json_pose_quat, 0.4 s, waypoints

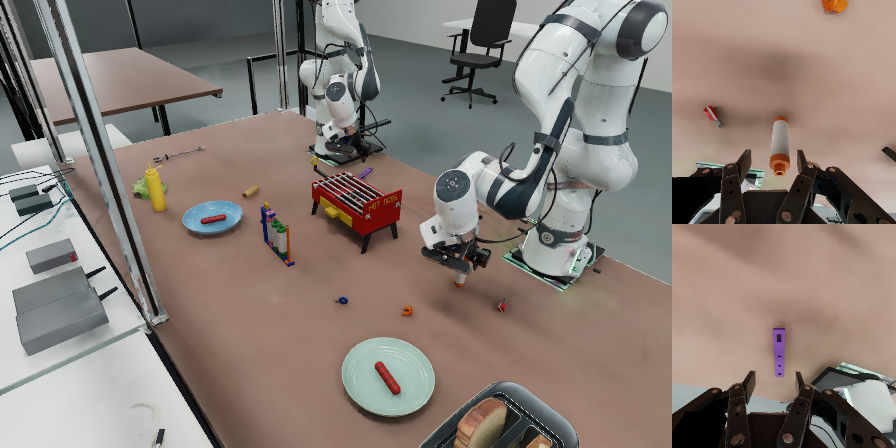R 94 -233 109, -46 -19 -87, 38 -92 0, 53. L 298 426 101, -48 -11 -87, 25 -97 -1, 58. Camera 1126 908 806, -53 -65 -55, -78 63 0
{"right": {"position": [0.094, -0.233, 0.109], "rotation": [0.050, 0.947, 0.189, -0.255], "gripper": 0.053}, "left": {"position": [0.298, 0.426, 0.101], "rotation": [0.026, 0.959, 0.122, -0.256], "gripper": 0.058}}

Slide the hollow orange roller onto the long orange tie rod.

{"right": {"gripper": 0.052}, "left": {"position": [0.286, 0.418, 0.091], "rotation": [0.036, 0.956, 0.139, -0.255]}}
